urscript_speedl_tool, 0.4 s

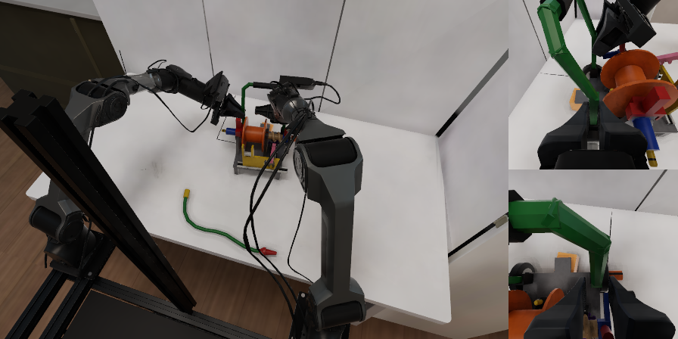R 92 669 655, 11 84 53, 99 -2 -17, 27. L -39 674 684, 87 48 -13, -16 1 -99, 10. Camera 799, 0 82 57, 100 0 0

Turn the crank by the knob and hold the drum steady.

speedl(in_tool([-0.019, 0.006, -0.112, 0.01, -0.06, 0.27]), a=5) # right
rq_move(183) # right
speedl(in_tool([0.000, 0.000, 0.000, 0.00, 0.00, 0.00]), a=5) # left
rq_move(255) # left
